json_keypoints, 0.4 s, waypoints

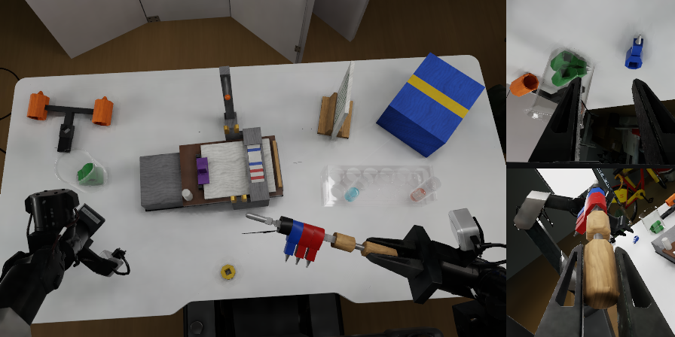R 204 -149 323, 30 93 19, 80 -14 -58, 22. L 315 368 91, 43 16 -89, -65 74 -18, 43. Camera 159 29 895, 30 -2 -95, -6 -100 0
{"right": {"points": [168.0, -261.3, 300.2, 187.6, -146.2, 335.1, 221.2, -152.1, 310.6]}, "left": {"points": [263.5, 348.3, 197.5, 294.8, 391.3, 85.4, 336.0, 344.8, 96.8]}}

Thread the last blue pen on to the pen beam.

{"right": {"points": [168.2, -261.4, 300.2, 196.5, -147.9, 328.7, 212.5, -150.7, 317.0]}, "left": {"points": [293.5, 379.4, 162.8, 304.4, 438.6, 54.2, 351.0, 394.7, 53.8]}}
